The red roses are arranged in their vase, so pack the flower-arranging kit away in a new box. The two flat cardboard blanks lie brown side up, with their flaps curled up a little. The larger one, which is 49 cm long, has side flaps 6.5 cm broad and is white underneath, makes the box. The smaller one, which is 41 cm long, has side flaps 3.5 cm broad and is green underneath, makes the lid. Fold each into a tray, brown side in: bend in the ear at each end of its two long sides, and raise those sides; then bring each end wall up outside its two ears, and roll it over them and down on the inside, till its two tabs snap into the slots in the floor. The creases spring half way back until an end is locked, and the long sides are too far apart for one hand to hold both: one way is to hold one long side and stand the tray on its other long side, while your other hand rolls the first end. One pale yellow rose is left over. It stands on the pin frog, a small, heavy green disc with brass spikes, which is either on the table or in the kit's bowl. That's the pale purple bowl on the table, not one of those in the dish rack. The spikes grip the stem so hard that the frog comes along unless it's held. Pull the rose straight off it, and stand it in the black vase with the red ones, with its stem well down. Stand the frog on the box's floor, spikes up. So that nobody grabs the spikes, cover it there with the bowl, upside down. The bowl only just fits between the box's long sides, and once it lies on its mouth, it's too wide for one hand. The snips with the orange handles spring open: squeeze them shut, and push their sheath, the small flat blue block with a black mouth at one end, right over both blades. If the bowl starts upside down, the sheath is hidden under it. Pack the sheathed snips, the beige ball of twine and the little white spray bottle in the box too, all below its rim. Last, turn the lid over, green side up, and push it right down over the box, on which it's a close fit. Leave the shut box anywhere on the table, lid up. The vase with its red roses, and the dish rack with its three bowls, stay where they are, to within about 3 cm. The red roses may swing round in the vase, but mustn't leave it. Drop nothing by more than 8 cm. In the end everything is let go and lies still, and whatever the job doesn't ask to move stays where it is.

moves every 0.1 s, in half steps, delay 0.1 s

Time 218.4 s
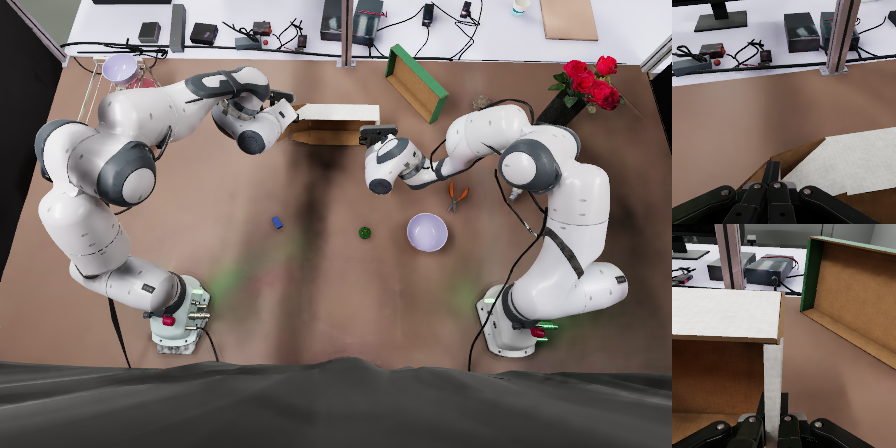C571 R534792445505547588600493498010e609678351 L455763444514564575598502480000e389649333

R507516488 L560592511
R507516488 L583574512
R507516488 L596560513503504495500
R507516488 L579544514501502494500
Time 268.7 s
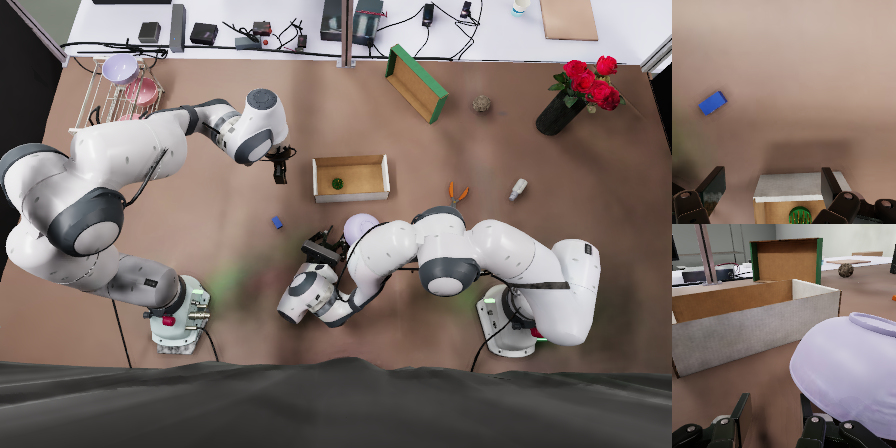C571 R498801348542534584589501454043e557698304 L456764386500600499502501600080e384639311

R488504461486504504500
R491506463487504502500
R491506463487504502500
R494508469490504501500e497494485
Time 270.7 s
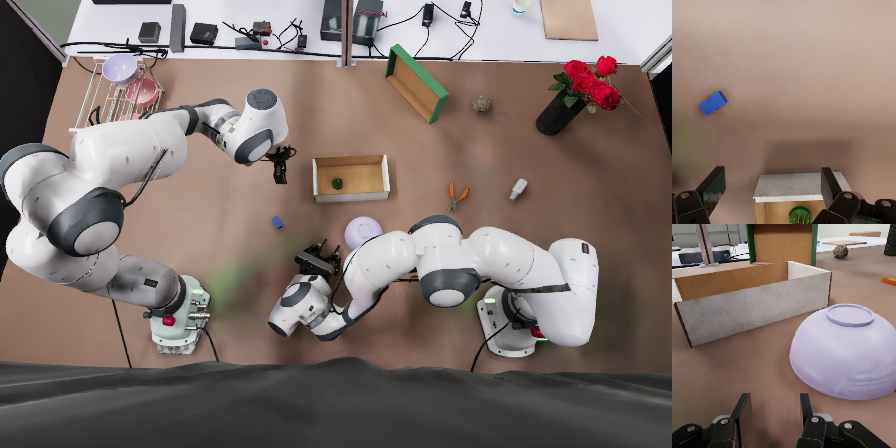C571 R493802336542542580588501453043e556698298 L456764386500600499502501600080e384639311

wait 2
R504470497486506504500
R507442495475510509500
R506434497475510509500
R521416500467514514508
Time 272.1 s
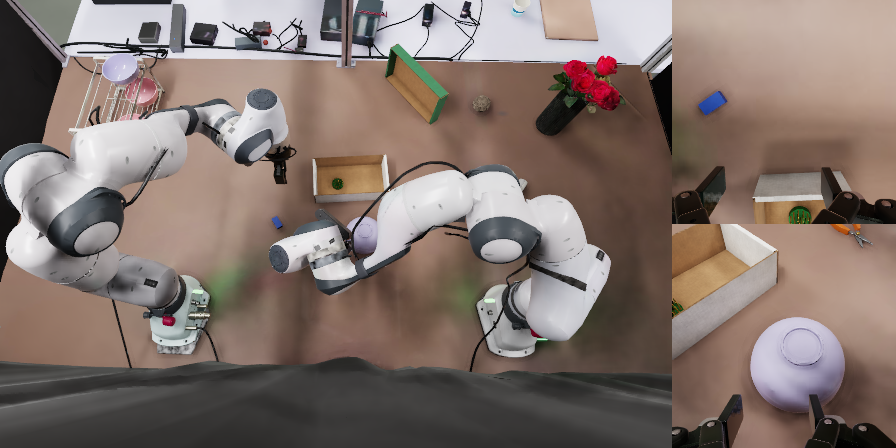C571 R504784338545582536571493430060e578668315 L456764386500600499502501600080e384639311

R622466507482532529500
R613476506485530526505 L521508479499502497500
R604482503490526522500 L541514459498502495500
R596488501492522518500e586430445 L561522440496504491500
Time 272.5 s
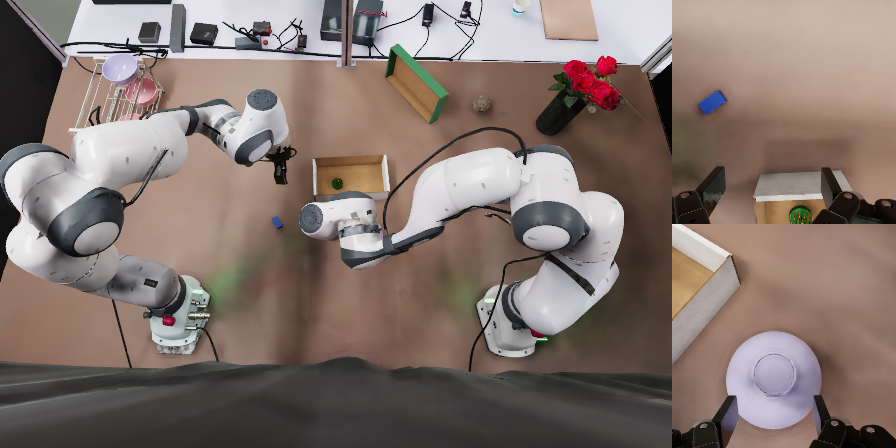C571 R516780340535592518558493419066e594655317 L457765385500600500503500600080e384639310

R575492496498516512500e562446447 L553518447495500493500
R573494497498516512500 L560520442493498492500
R573498500498518515500 L566522439491498491500
R578500505497520517500 L578526431491498488500
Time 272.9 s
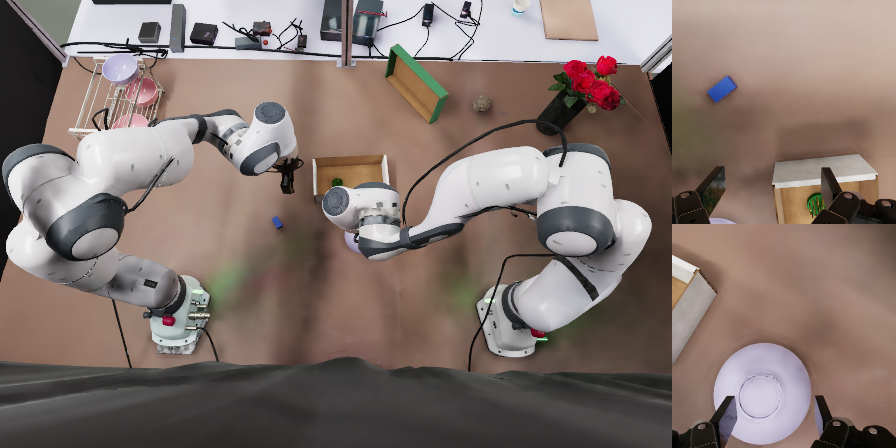C571 R523780341528596509550494414067e602648313 L463767378502600500508499600080e386639309

R573500509499516511500 L567526441490496490500
R575502510500518512506 L570530441490496490500
R572506506499520513506 L574532438490496490500
R575510505500522516506 L585536431490496490500
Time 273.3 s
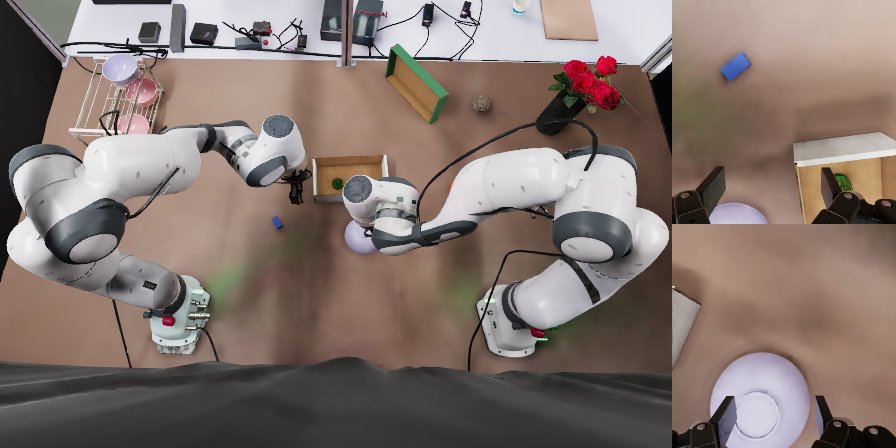C571 R528781342519598503541495409070e608645310 L471769370506600500510499599080e387639309

R569508504500516512500 L572532442491496492500
R569510504503518511500 L573534440490496494500
R565514502502520513500 L574534441491496495500
R564518501501524514500 L582538436492498493500
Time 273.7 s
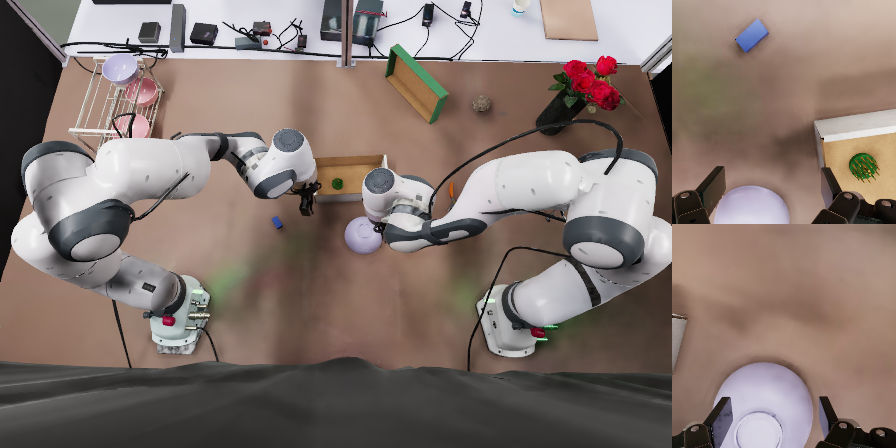C571 R533783344510599499532496405073e611643307 L479772362509600499512500599080e389640311

R560514499501518510500 L570532450493498496500
R556520499503518511506 L568546456495500497500
R548526497505522512506 L569558463
R543532497504524514505 L573568463497500498500
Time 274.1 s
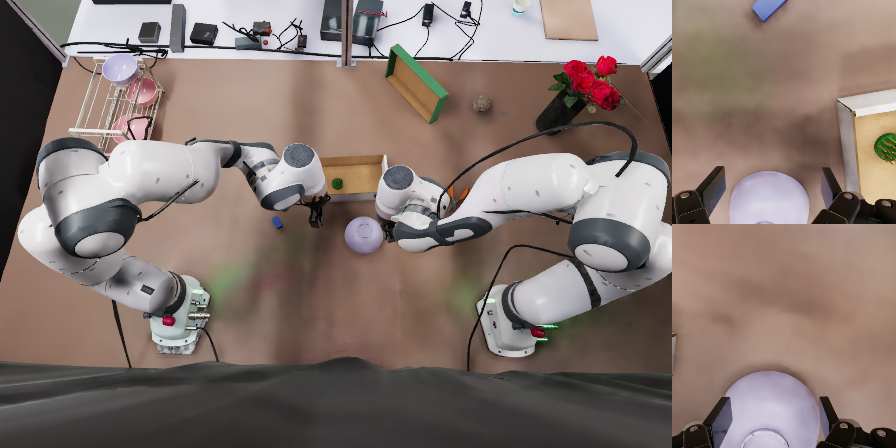C571 R536786345501600497521497402077e613641305 L486775354510599499514500599080e392642313

R544528495502520508500 L565564470495498497500
R537528491503520506500 L556566478495498497500
R528526491502518505500 L544564490e555538540
R523528488502518505500 L537562495e554536530
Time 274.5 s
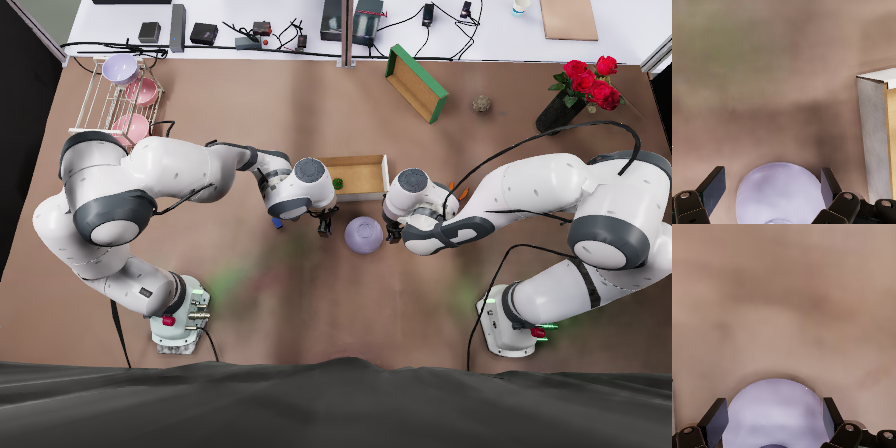C571 R538789346494600499512500401079e614642306 L493782349512599499516499599080e397645319

R521530487500516504500 L533556498497496501500
R519530486501512503500 L532550495
R518528485499510502500 L529542498499496502500
R518526485500508500500 L525540500
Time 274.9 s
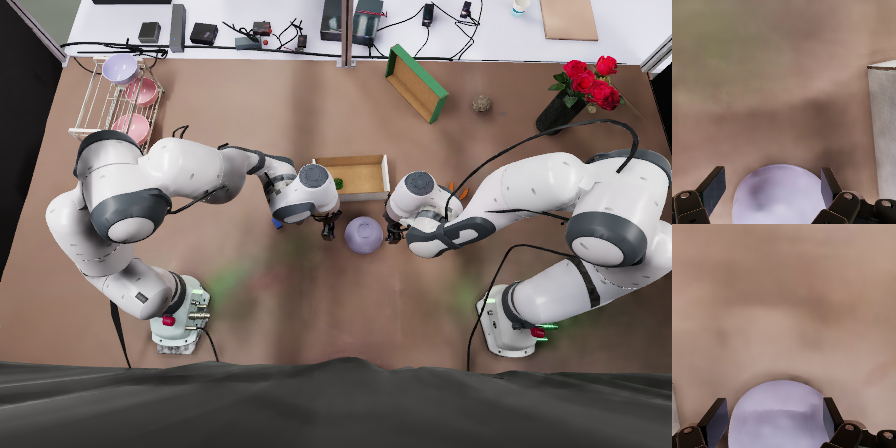C571 R538791347489599500505501400079e614642307 L495788348512599499517499599080e402648321

R517526482500506500500 L525538500
R517524482500506500500 L523540499499496502500e542524503
R518524480500506500500 L523540499e544524499
R518522480e490502494 L522536498
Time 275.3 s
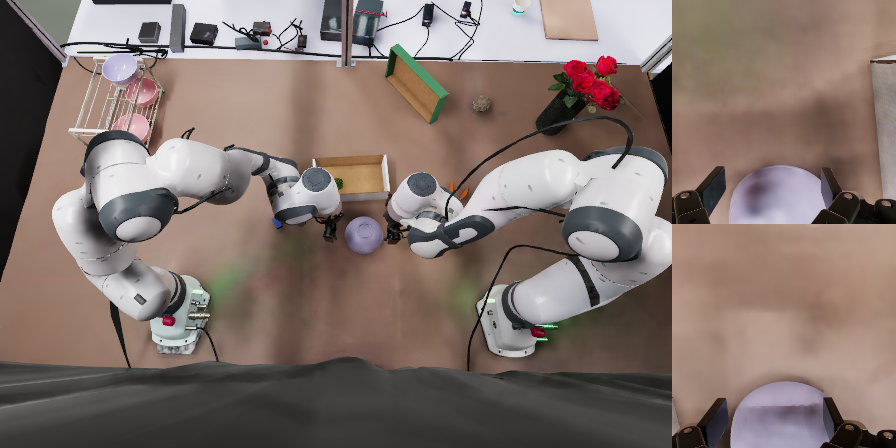C571 R538793347487599500501500400079e613643309 L497791348512599500518498598080e404649321

R518518480e489500491 L521528496496496500500
R516514479 L518524496494494499500
R515510477 L514522499493494501500
R516510479 L513522498493494501500
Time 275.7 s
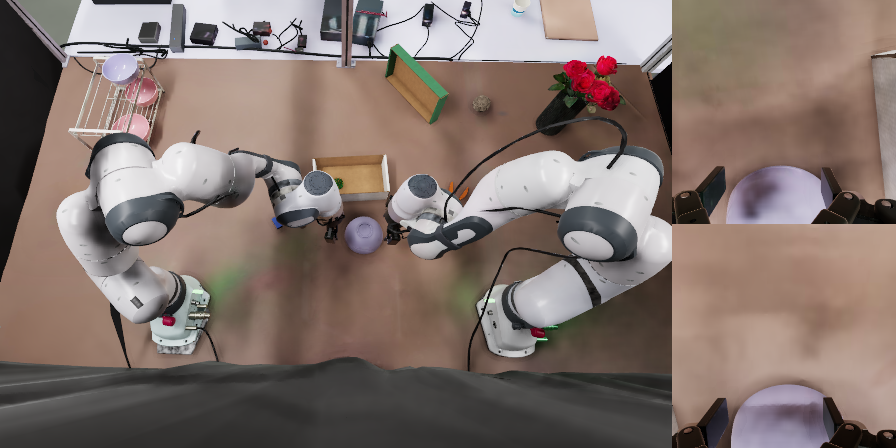C571 R538794347487599501500501400079e612643309 L498792348512599501518497598080e406650320

R518508480 L513522498495494502500
R516508484 L513520498
R511504488 L511516497
R506500494 L508508498
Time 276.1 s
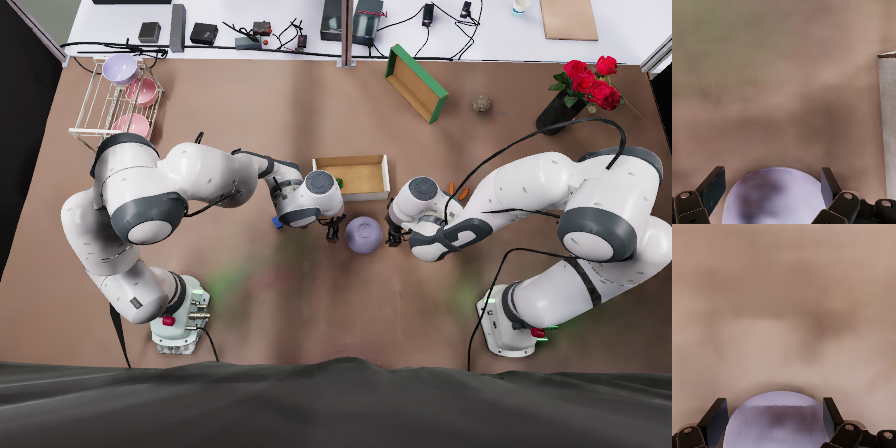C571 R540796345488599500500500400079e612643309 L499794348512599500516498599080e408651321

R504496497
R500496500 L497496501
R501494503 L495494502
R501494503 L493494501
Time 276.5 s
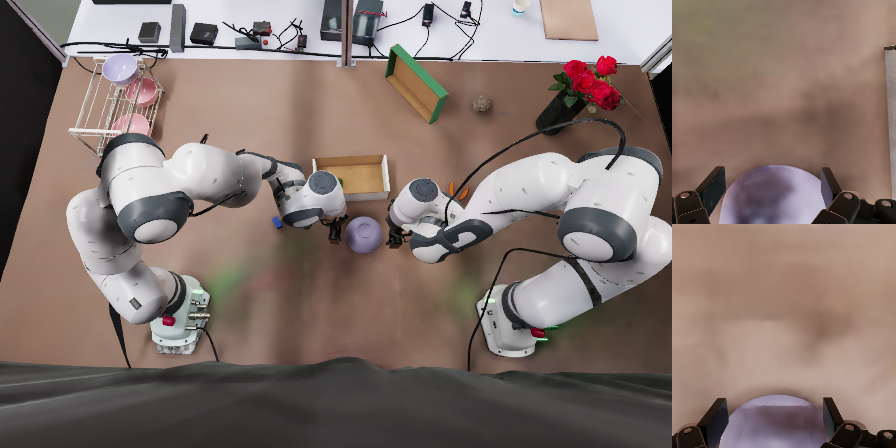C571 R540796344488599500500500400079e612643309 L500796347512599499515499599080e409653322

R501494503 L494494499
R502496501 L494494499
R502496501 L494494499
L494494499
L494494499
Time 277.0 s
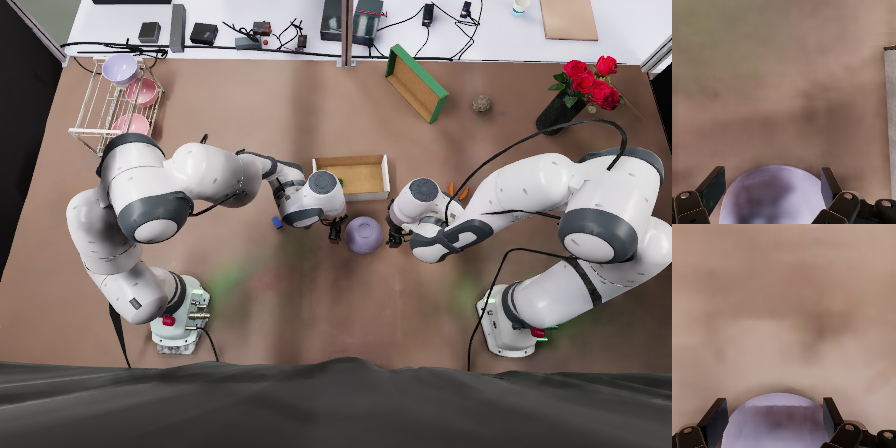C571 R540796345488599501499500400079e612643309 L500796347512599499515499599080e409652322

L494494499
L494494499
L494494499
L494496499
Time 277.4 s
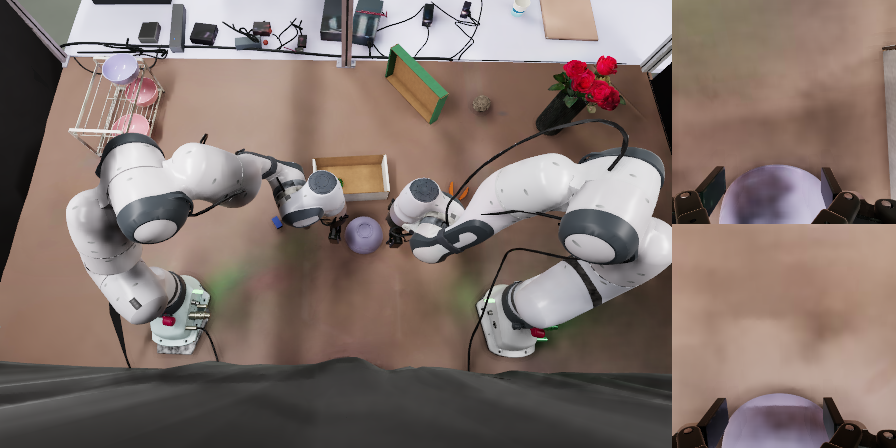C571 R540795345488599501499501400079e612643308 L500795348512599499515499599080e409652322

L494498499
L497500498
hold
hold
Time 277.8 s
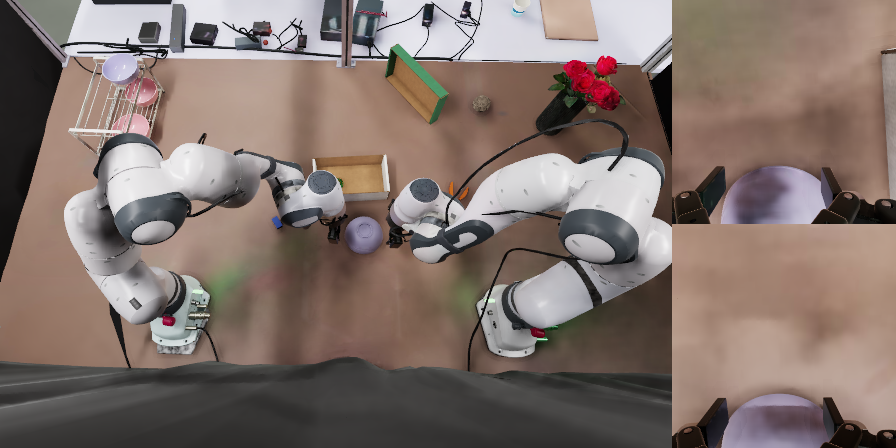C571 R540795345488599501499501400079e612643308 L499795347512599499515499599080e409652321

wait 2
R496528500 L511530501
R491556500 L518558501
R487568499 L522568501
R479574500 L529576502
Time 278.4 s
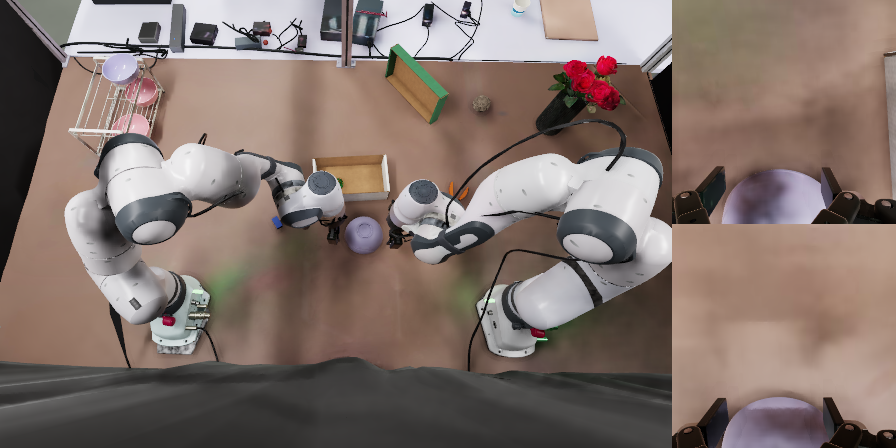C571 R541797345489599502499502400079e611643309 L498796347511599499516499599080e410652321

R475568504e437540543 L536568506e559546510
R470558508e440538533 L538556510e555542504
R471546511 L538544510
R472536509 L536534506
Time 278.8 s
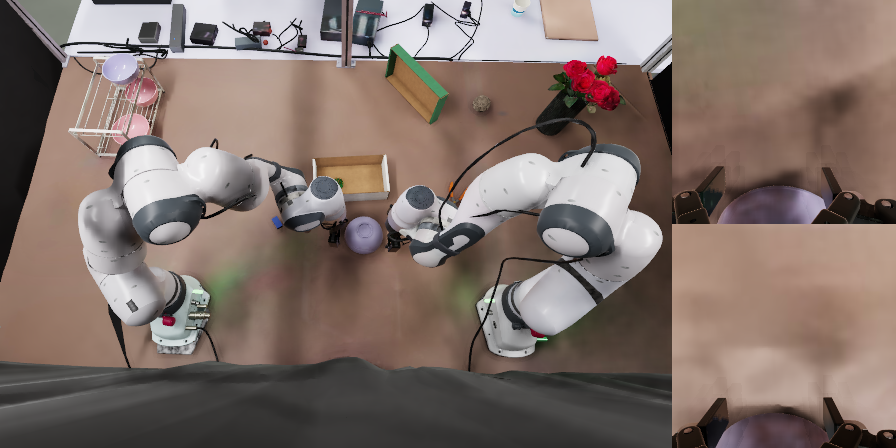C571 R540804344489599501498501400079e605646312 L499803347510599499515500599080e414656322

R474532513 L536530506
R476532514 L536530509
R469532515e459526516 L542530507e540532495
R463532513e454528513 L547532506e545534493
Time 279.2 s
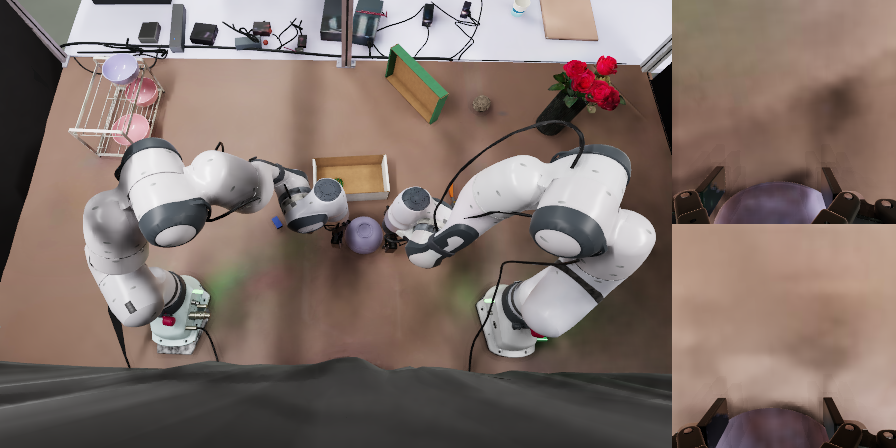C571 R538805344489599501498501400079e603648312 L501804347510599499515499599080e416657321

R458532513 L551530503
R456530512 L554530503
R469530515 L543528506
R478530515 L534526510
